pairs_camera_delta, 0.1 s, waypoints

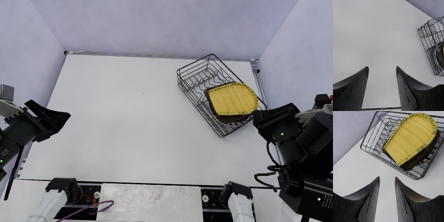R 273 11 511, 14 -61 78, 73 60 33, 23. L -320 18 524, 13 -58 80, 88 -31 -37, 45. Camera 789, 2 -47 -88

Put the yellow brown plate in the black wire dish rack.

R: position x=+3 y=+17 z=-42 rotation rx=+4.1 ry=+9.0 rz=-3.7 grip=+1 | L: position x=+1 y=+0 z=+0 rotation rx=+0.0 ry=-0.3 rz=+0.0 grip=-1
